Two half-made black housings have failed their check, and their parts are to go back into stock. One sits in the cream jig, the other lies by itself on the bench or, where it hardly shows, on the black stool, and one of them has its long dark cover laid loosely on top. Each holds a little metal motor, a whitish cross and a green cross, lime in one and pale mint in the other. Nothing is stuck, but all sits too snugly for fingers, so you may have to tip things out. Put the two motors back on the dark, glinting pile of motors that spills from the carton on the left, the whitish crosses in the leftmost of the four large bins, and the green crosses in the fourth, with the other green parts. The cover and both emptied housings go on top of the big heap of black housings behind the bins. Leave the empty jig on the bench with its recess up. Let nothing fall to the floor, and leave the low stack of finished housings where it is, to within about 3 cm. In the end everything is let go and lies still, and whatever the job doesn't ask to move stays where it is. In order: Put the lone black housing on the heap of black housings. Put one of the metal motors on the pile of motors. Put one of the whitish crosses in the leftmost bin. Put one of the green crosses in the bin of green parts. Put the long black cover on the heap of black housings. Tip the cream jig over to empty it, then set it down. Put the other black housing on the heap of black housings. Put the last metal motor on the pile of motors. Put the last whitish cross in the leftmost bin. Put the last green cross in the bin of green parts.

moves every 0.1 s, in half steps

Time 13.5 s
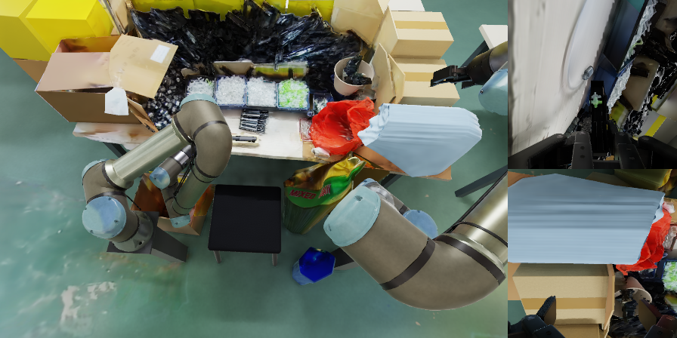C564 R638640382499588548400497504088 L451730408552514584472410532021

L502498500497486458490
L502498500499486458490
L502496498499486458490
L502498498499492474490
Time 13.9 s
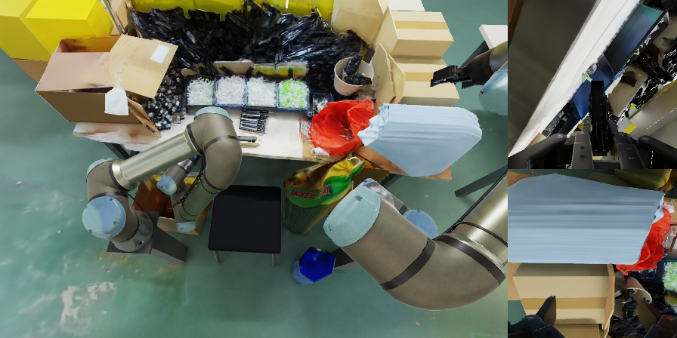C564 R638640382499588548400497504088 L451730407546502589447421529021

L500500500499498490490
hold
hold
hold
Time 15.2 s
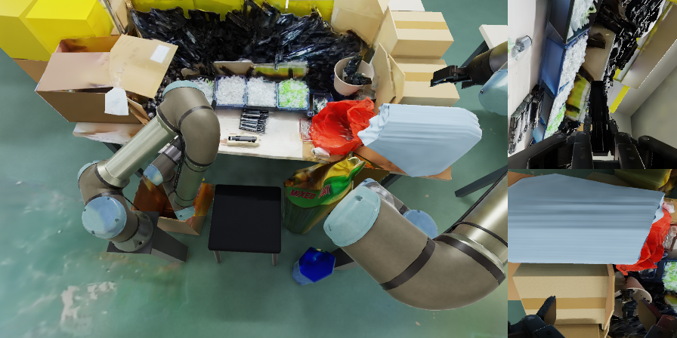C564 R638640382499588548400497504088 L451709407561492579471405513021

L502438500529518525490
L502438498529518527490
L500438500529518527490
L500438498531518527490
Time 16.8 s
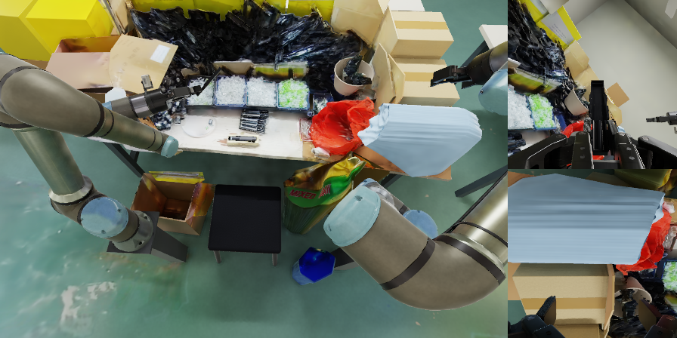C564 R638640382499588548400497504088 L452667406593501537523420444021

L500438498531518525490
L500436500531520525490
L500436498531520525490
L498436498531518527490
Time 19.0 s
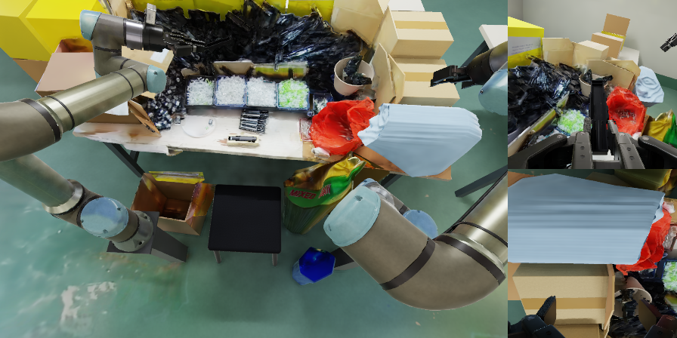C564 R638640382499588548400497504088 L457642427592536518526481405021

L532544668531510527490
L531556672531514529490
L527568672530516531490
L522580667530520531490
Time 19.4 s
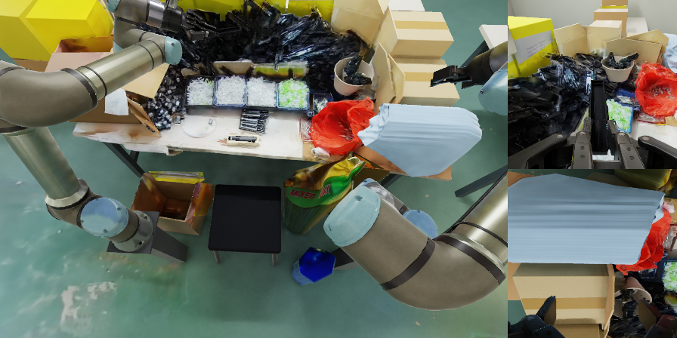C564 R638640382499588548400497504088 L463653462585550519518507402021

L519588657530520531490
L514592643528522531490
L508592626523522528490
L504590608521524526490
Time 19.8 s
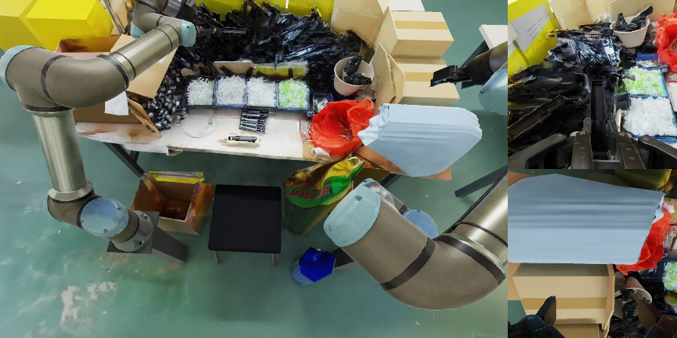C564 R638640382499588548400497504088 L466669487577562517501525403021

L500584589517522522490
L500574570514518519490
L497556551509514513490
L497538530507508507490
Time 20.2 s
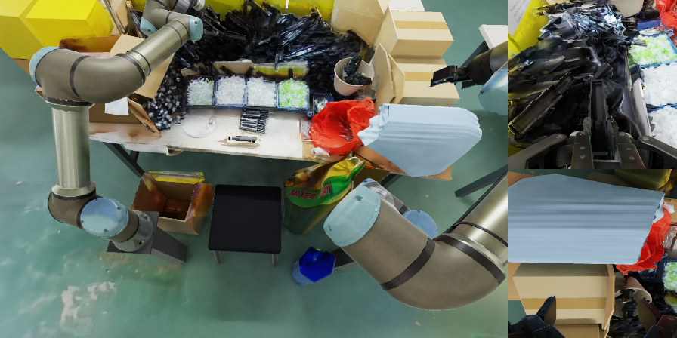C564 R638640382499588548400497504088 L466680499572568514487533406021

L497518512
L498508502
L500506500
L500504500
L500504500
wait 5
L500510500
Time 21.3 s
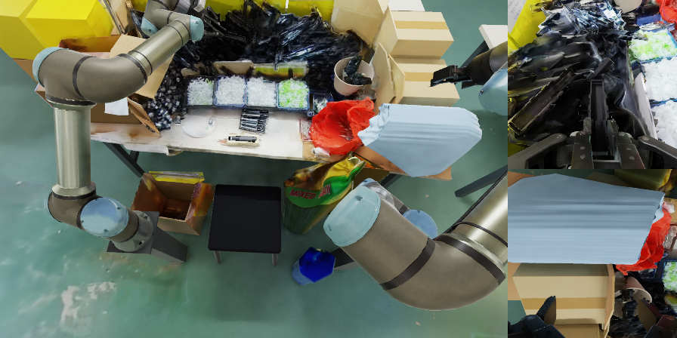C564 R638640382499588548400497504088 L465682500571569514486533407021

L500518500
L500518500
L500510500
L500504500
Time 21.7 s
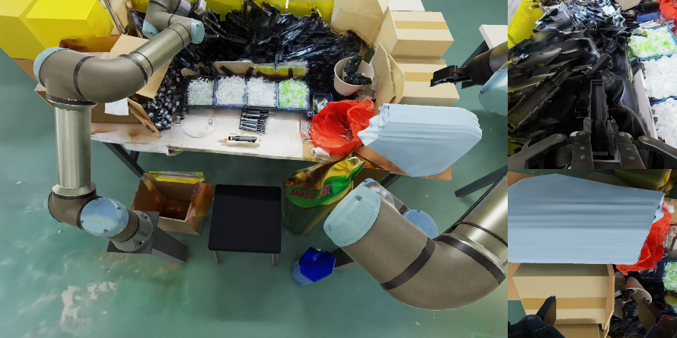C564 R638640382499588548400497504088 L465685500571569514486533407021

L500504500
L500502500500500500514
L500500500500500500510
L500496500500500500510
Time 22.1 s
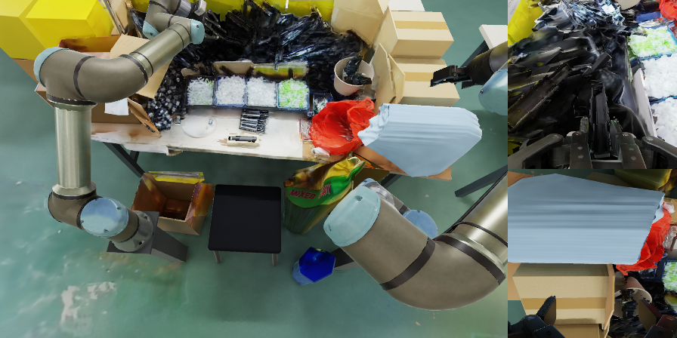C564 R638640382499588548400497504088 L465685500571569514486533407029

L500496500
L496486500
L490476499
L488444499
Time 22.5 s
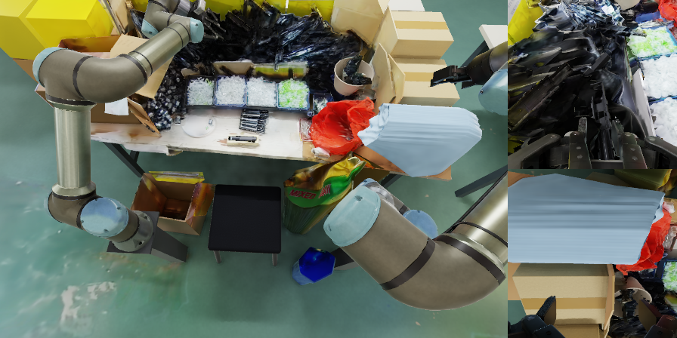C564 R638640382499588548400497504088 L464684500571569514486532406031

L488420499
L490406499
L488410497
L492440499
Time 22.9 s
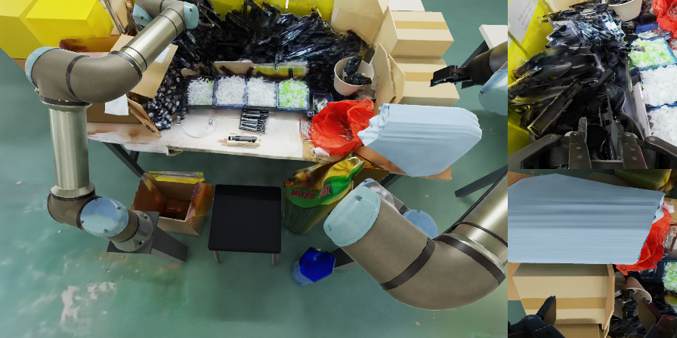C564 R638640382499588548400497504088 L462669499571569514486532406031

L496470500
L500492500
L500494500
L500494500
L500494500
L500496500
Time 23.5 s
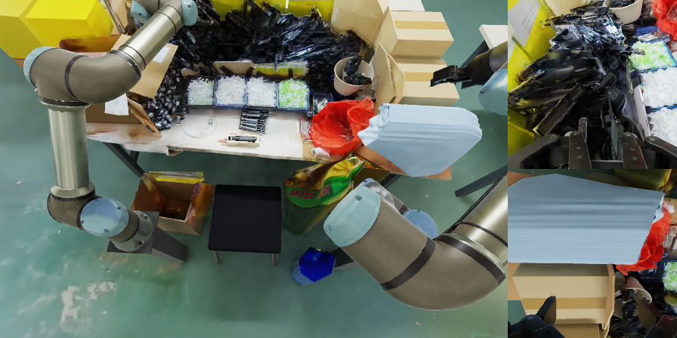C564 R638640382499588548400497504088 L462667499571569514486533407031

hold
hold
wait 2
L496466480496492502500
L492432461492486505500
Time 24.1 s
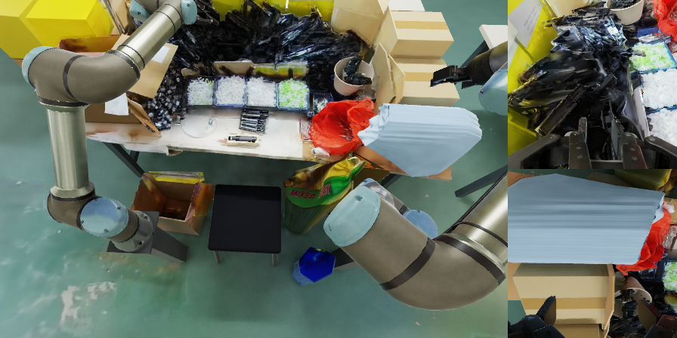C564 R638640382499588548400497504088 L462664498570570515489532406031

L486420427487474507500
L484432411483468508500
L481440397481462510500
L481436399481462510500
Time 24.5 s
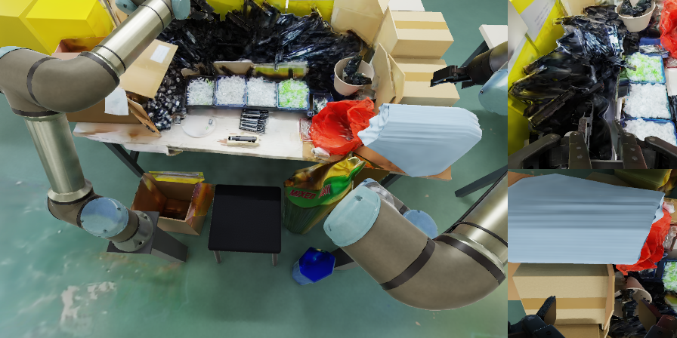C564 R638640382499588548400497504088 L458650482563575521507522403031

L481438397481462510500
L481438399481462510500
L481438399481462510500
L481440399481462510500
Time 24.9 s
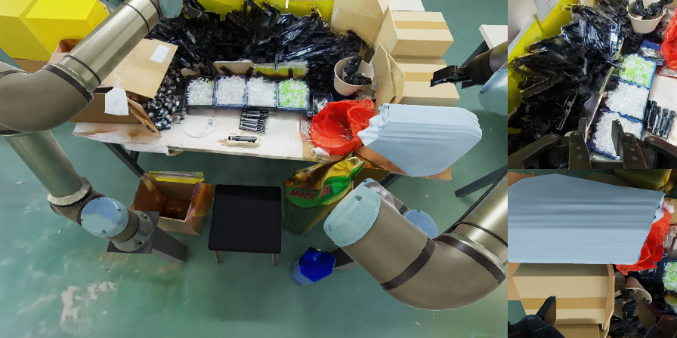C564 R638640382499588548400497504088 L455640466553581526527513405031

L489464435489476505500
L495488472494490503500
L500506500
L500504500
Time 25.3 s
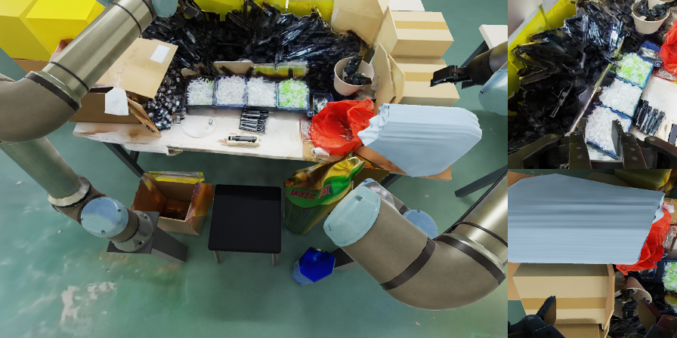C564 R638640382499588548400497504088 L453634458549583527536509407031

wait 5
L502508500498498500500
L506530499494494501500
L510560499486484502500
L512596497478476504500
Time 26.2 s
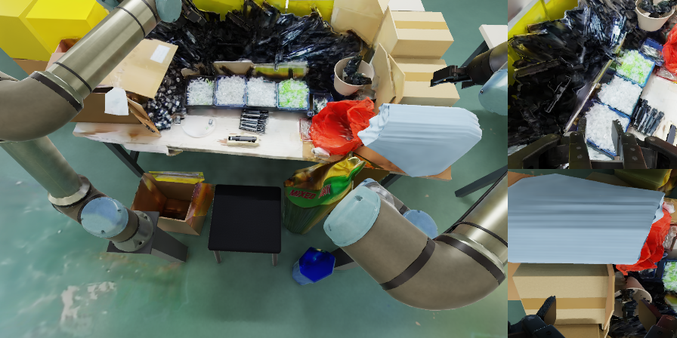C564 R638640382499588548400497504088 L454641458546585525542504409031

L513620493472468505500
L513644487469462507500
L512660479467456510500
L509674471467452514500
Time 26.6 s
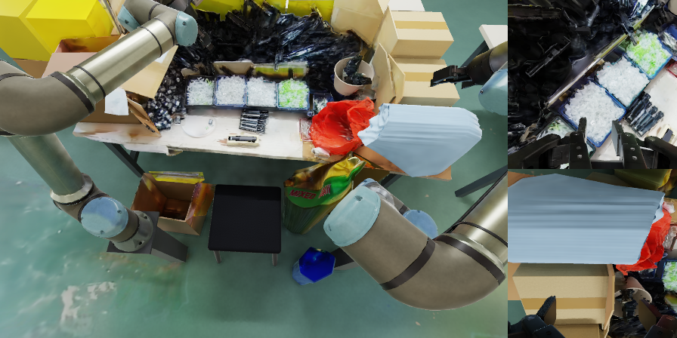C564 R638640382499588548400497504088 L457667455536591518563490423031

L504680461467448516500
L497682452467446516500
L488680443470444517500
L481672438474446519500
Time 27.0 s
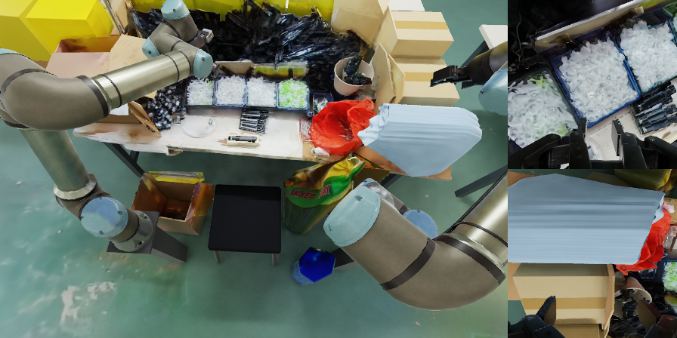C564 R638640382499588548400497504088 L456696448524597510584485448031

L475660434478448520500
L473644435482452520500
L469628437486456520500
L470608443488462519500
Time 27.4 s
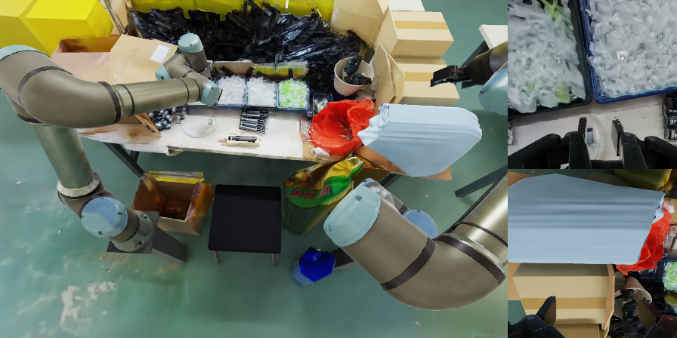C564 R638640382499588548400497504088 L451723436509600504597492478031

L471588451492468517500
L478564462493476513500
L485540475497484506500
L495516489498494502500
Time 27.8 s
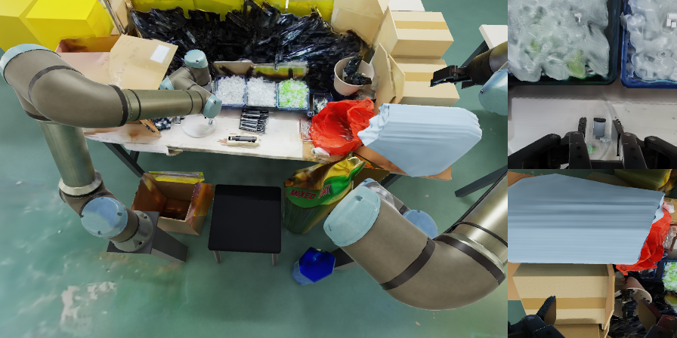C564 R638640382499588548400497504088 L447736429500600500600500495031

L498506496
hold
hold
hold
L500508498500496500500
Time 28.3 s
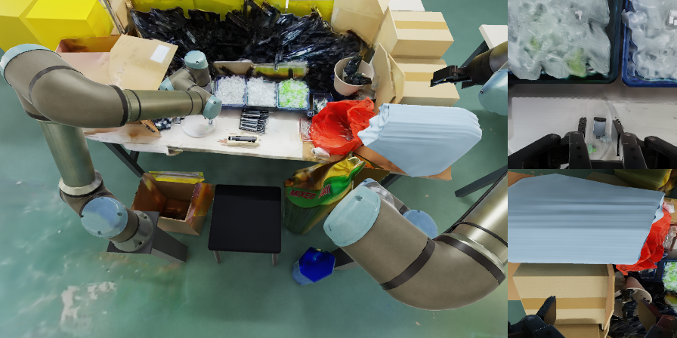C564 R638640382499588548400497504088 L447736429500600500600500495031

L500514498500492500500
L502520498500488500500
L502520498500488500500
L502522498500492500500
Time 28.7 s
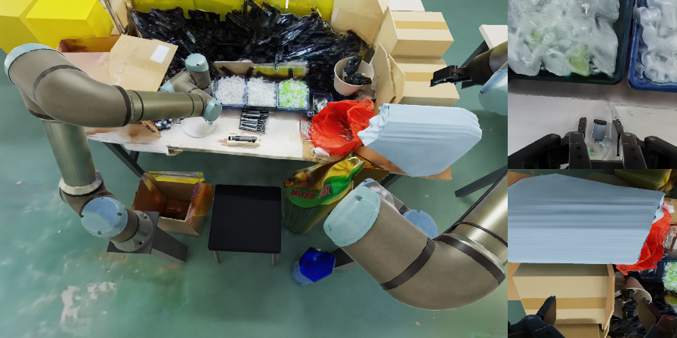C564 R638640382499588548400497504088 L447740429500600500600500502031

L502524498
L502522498
L500516498
L500508500
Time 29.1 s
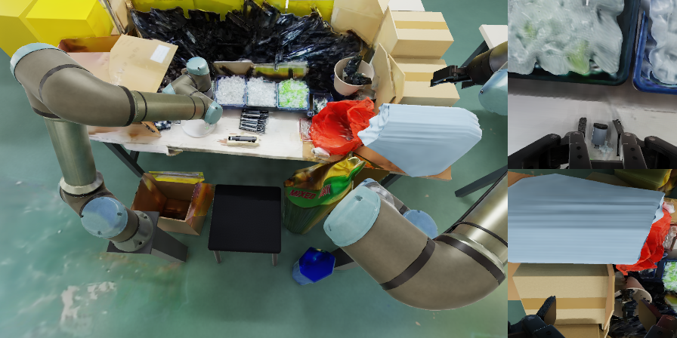C564 R638640382499588548400497504088 L447743428500600500600500502031

L500504500
L500502500500500500469
L500500500500500500469
L500500500500500500471
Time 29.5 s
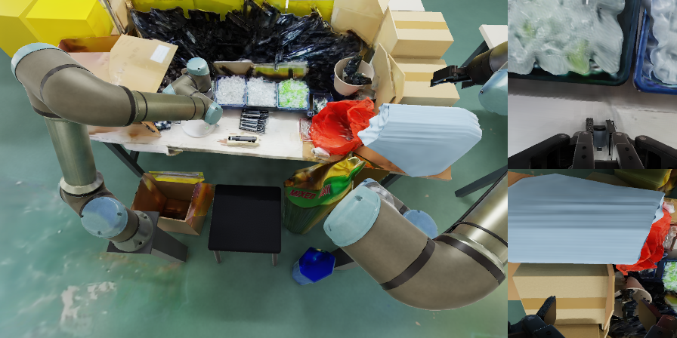C564 R638640382499588548400497504088 L447743428500600500600500502016

L500500500500500500484
L500500500500500500484
L500500500500500500484
L488474503496508504490
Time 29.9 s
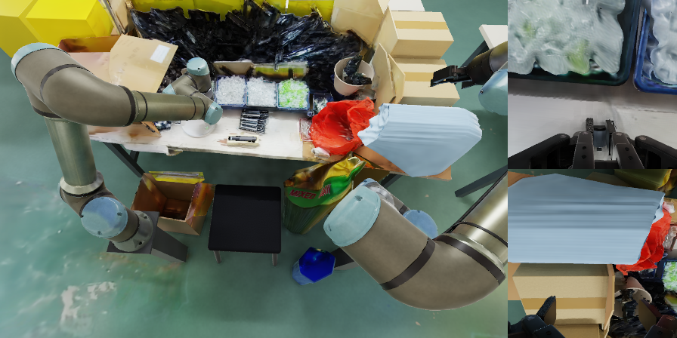C564 R638640382499588548400497504088 L447743428500600499600500502016

L478446504495514509490
L463436510490526515490
L455450511488530519490
L447462514486534522490
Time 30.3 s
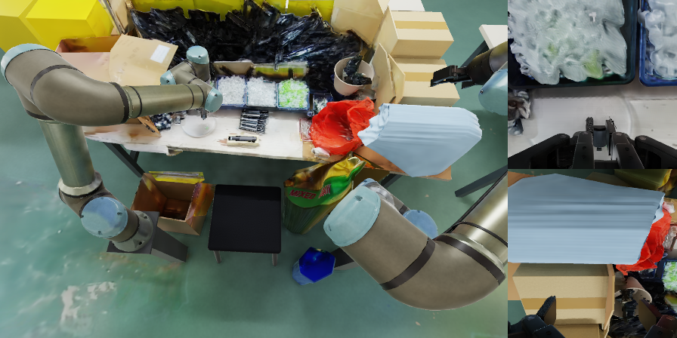C564 R638640382499588548400497504088 L440734429489599494599510486016

L445466514486534522490
L445466514486534522490
L447464514484534522490
L447464514484534522490
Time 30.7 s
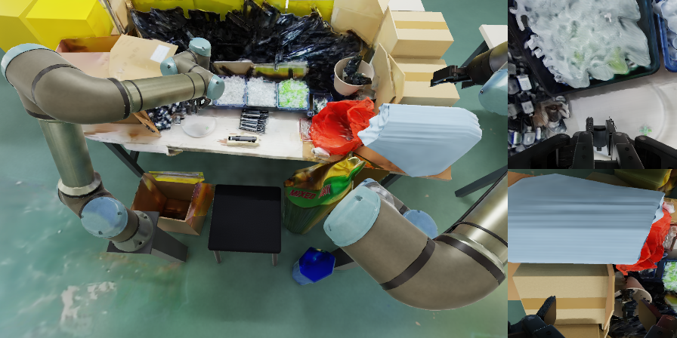C564 R638640382499588548400497504088 L431728431476596489592520466016

L445464514484534522490
L445464514486534522490
L445464514486534522490
L467476510491522513490
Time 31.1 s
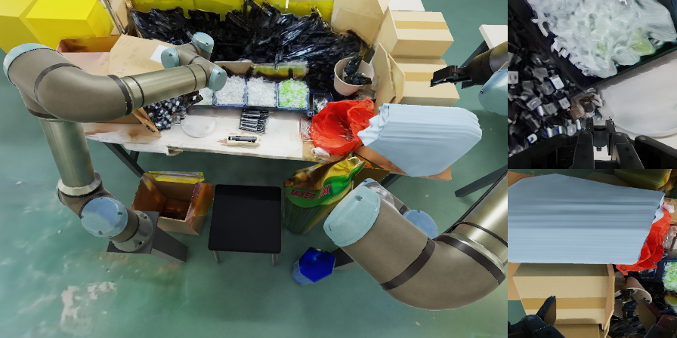C564 R638640382499588548400497504088 L421721434458590487578528443016

L487490505497508506490
hold
hold
hold
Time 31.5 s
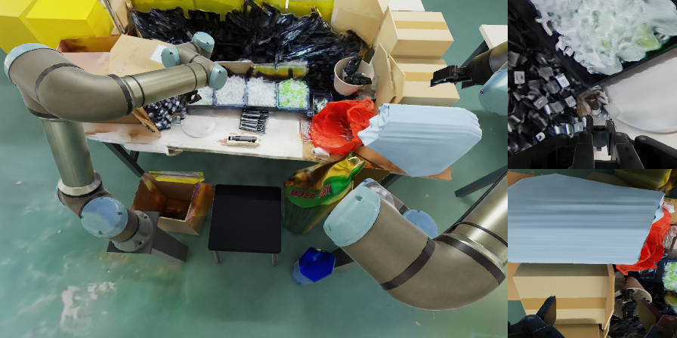C564 R638640382499588548400497504088 L420721434457589487576529442016

L488504503498508504490
L455516509492528517490
L415528515481554532490
L390532522471572545490
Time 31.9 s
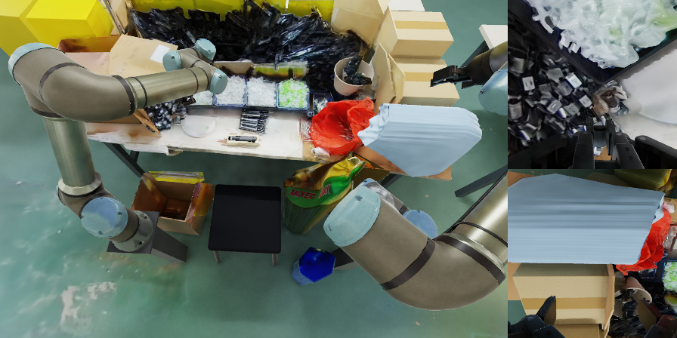C564 R638640382499588548400497504088 L410724436444582492558533425016

L390524526465576550490
L408514524467566546490
L441506516475544533490
L475502507488520515490
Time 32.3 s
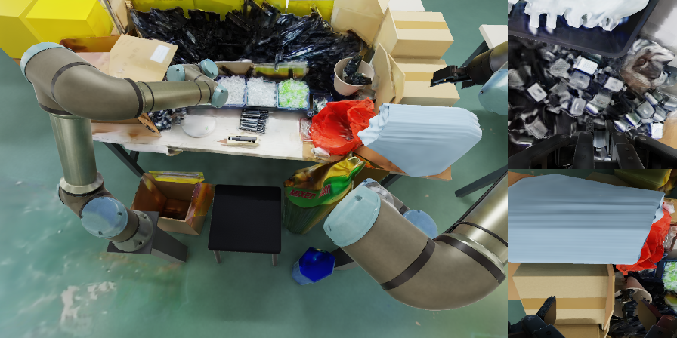C564 R638640382499588548400497504088 L395726441424565503519527405016

L494502501496506504490
hold
hold
hold
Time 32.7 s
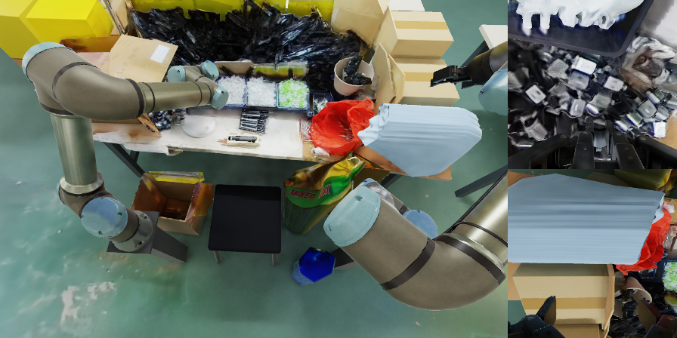C564 R638640382499588548400497504088 L395726441423564504517526405016

hold
L500498500500500500518
L500498500500500500518
L500498500500500500518
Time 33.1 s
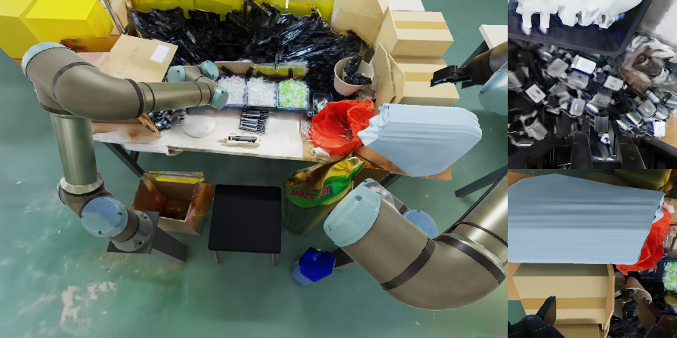C564 R638640382499588548400497504088 L395726440423564504517526405029

L502498500500500500509
L506488499
L510480501
L530458501
